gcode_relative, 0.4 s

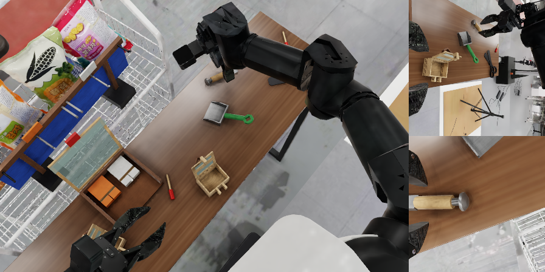R 530 -468 38, -4 -12 -99, 94 -35 1, 50. L 343 4 228, -1 -88 -47, -100 2 -1, 43. Camera 169 43 1054, 24 -29 -93, -76 -65 0

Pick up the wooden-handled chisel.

T1 G91 G1 X-0.6 Y0.1 Z-2.1 A0.0 B-0.1 C-0.1 S0.0
T2 G91 G1 X0.0 Y0.0 Z0.0 A0.0 B0.0 C0.0 S44.3
